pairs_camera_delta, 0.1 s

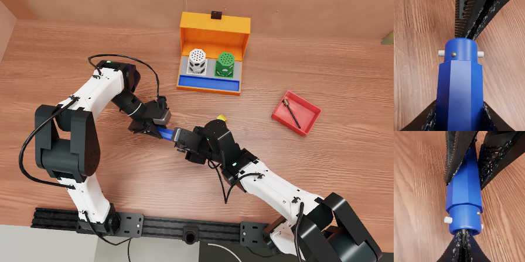R -45 26 744, -72 -21 66, 31 -95 3, 5. L -112 3 757, 59 60 53, -30 78 -54, 32. Camera 814, 1 -32 -95

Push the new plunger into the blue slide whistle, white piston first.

R: position x=+0 y=+0 z=+0 rotation rx=-0.1 ry=+0.0 rz=+0.0 grip=-5 | L: grip=-32
